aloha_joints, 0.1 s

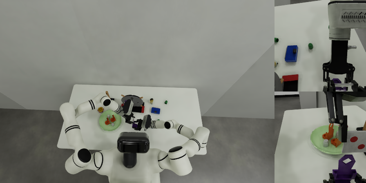R joints 28 84 -144 -90 97 24 -59, 298 -19 96, 20 74 -64, 97 -26 1, 45. L joints -70 -77 143 83 -110 -56 54, 306 -1 200, -10 -49 -87, -97 24 -2, 37. Camera -86 -41 1330, 49 0 -87, -2 -100 -1
[-1.217, -1.338, 2.491, 1.444, -1.926, -0.974, 0.950, 0.62, 0.488, 1.468, -2.518, -1.575, 1.701, 0.411, -1.035, 0.76]

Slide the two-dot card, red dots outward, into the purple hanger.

[-1.206, -1.408, 2.518, 1.387, -1.904, -0.957, 0.995, 0.00, 0.488, 1.468, -2.518, -1.575, 1.701, 0.411, -1.035, 0.00]
